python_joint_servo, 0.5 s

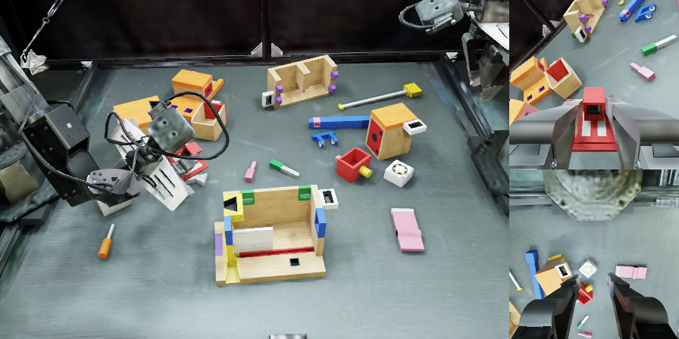R joints 0 -39 38 0 90 1, -3 -311 209, 1 1 -100, -100 0 -1, 29. L joints -38 13 42 69 74 -113, -9 138 94, 78 -47 -41, -62 -64 -46, 20. Camera -562 8 586, 72 3 -70, 1 -100 -3
right.servo_j([-0.004, -0.688, 0.662, 0.005, 1.564, 0.015])
right.gripper.move(0.029)
left.servo_j([-0.655, 0.223, 0.735, 1.213, 1.290, -1.971])
left.gripper.move(0.020)

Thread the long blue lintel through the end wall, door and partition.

left.servo_j([-0.763, 0.116, 0.623, 1.083, 1.217, -1.457])
left.gripper.move(0.000)
